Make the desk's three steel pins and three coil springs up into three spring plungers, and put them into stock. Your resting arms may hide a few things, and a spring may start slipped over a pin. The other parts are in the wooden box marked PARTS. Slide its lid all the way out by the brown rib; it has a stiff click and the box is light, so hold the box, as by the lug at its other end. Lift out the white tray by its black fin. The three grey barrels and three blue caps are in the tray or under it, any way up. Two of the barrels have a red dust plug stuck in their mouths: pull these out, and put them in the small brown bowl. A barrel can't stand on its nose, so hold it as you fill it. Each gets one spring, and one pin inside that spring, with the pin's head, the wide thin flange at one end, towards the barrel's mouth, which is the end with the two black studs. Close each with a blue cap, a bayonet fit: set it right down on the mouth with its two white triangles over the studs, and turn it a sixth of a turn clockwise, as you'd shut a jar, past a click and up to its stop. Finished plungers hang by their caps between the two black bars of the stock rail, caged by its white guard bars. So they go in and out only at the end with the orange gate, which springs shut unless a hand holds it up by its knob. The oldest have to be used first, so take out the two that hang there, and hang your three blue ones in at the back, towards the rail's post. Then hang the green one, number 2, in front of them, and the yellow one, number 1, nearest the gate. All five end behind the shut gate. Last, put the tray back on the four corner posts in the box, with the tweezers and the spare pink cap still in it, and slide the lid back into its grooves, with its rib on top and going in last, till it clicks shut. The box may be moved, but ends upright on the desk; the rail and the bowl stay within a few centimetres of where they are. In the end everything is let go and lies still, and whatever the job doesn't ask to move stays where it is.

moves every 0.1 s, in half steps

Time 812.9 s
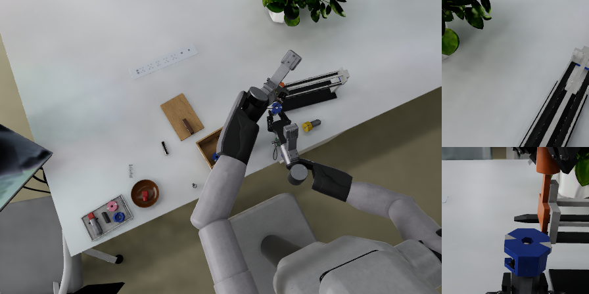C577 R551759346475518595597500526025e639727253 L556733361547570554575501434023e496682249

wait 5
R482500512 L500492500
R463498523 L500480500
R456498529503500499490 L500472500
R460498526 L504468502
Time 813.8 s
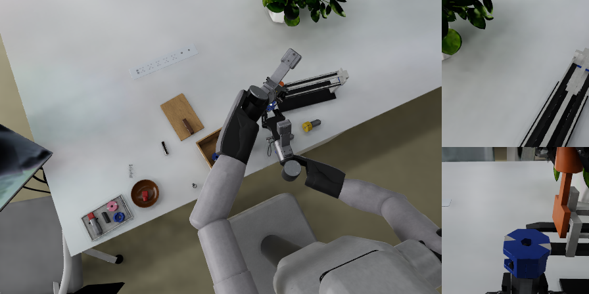C577 R544759350475517595597500526025e632728256 L555731361546570554576501435023e495681249

R468498523 L506470501
R477496522 L508474501
R480500515502500501490 L508476501
R488502508 L508480501
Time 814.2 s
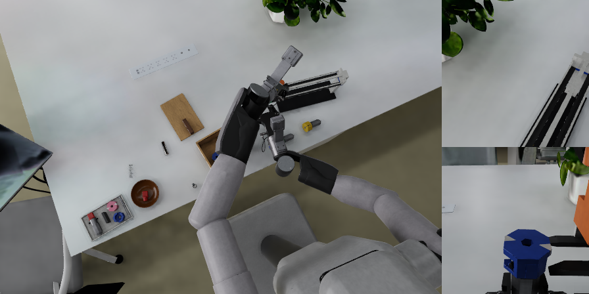C577 R540758354475516596597500525025e627728258 L555728361546571554576501435023e495680250

R497502507 L508484501
R501502512 L508488501
R502502516 L508488501
R503502517 L508488501
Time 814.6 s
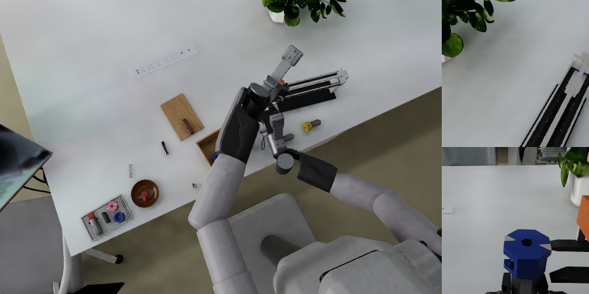C577 R539758356475516595597500526025e626727259 L555728361546571554576501435023e495679250

R502500514 L506490501
R502500510 L506492501e498486504
R500502504 L504494500e498486504
hold
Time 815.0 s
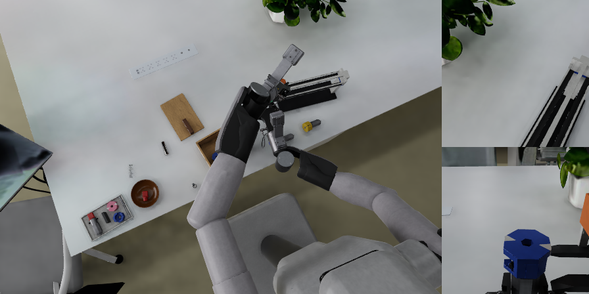C577 R540758358475515596597500526025e625727260 L556727361546570554576500435023e495678250

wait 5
R504500502
R510500502
R514500504
R516500503
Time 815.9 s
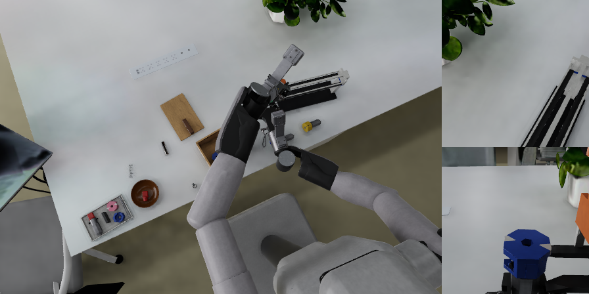C577 R541758358475515595597500526025e626727260 L556727361546570554576500435023e494678250

R514500502
R514502502
R516502503
R514502504
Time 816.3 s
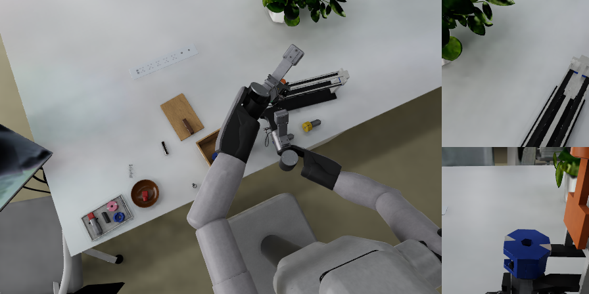C577 R543758359475515595597500526025e628727260 L556727361546570554576500435023e494678250

R514500504
R514500502
R514500502
R514502502
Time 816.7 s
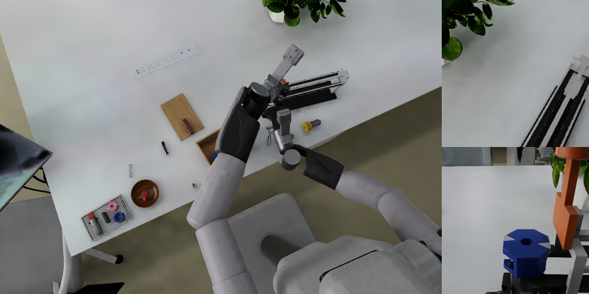C577 R545758359475515595597500526025e630726260 L556727361546570554576500435023e494678250

R516500503
R514500502
R514500504
R514502504
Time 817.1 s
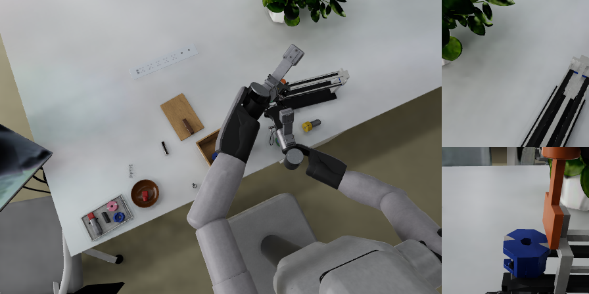C577 R548758360474515595597500526025e632726259 L556727361546570554576501435023e494678250

R514502502
R516500503
R518500504
R514500504
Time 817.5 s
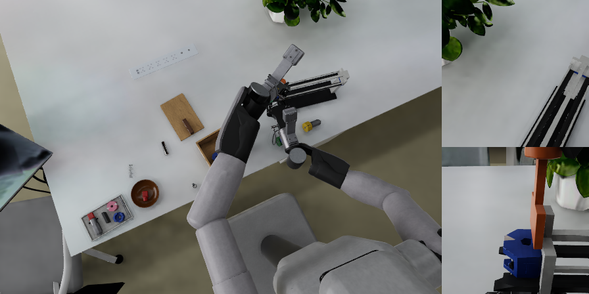C577 R550758361475515595597500526025e634725259 L556727361546570554576501435023e494678250

R514502504
R516502503
R518502504
R510502502
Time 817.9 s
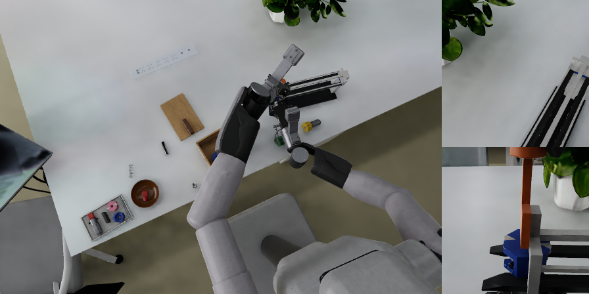C577 R552758361474515595597500526025e636725259 L556727361546570554576501435023e494678250

R506502501
R504502500
R504502500
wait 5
R522500505
R541500512
R561500516
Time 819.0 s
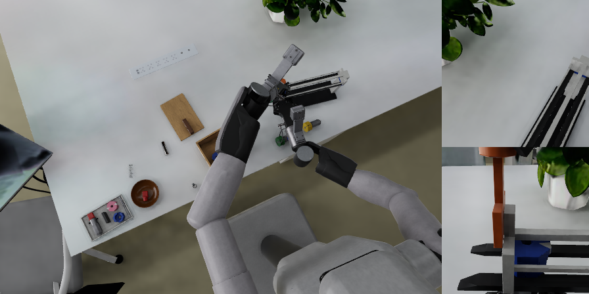C577 R558758363474516595597500526025e640724259 L556727361546570554576501435023e494678250

R569500518
R555500514
R553500513 L500508500
R561500516 L500516500
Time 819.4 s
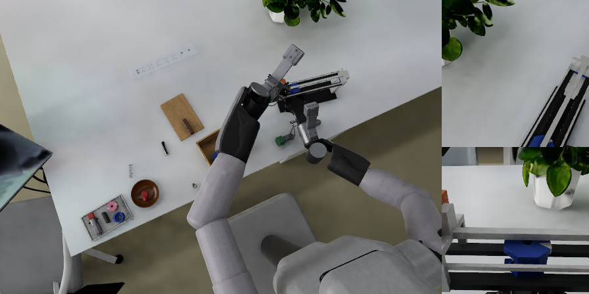C577 R568758365474516595597501526025e647721259 L556727361546570554576501435023e494678250

R554500516 L500516500
R555500514 L500522500
R563500517 L500530500
R554500516e525490487 L500526500
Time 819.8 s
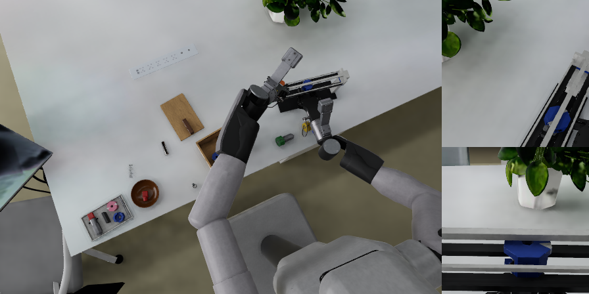C577 R580758369474516595597501526025e654717258 L556730361547570554576501435023e495679250

R553500513e524492486 L500516500
R565500516 L500512500
R557500515 L501510498
R554500516 L501506498500500500522
